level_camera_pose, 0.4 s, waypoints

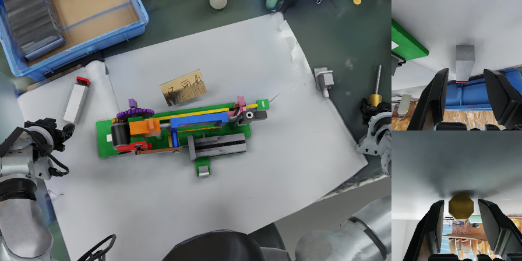R 414 812 211, 16 71 68, -97 0 23, 38. L -292 771 152, 13 85 51, -97 -1 25, 40. Camera 824, 0 98 18, 100 0 0
R604703303516571568403500523038 L427693288513585551403499525040

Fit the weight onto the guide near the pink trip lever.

R604703303516571568403500523033
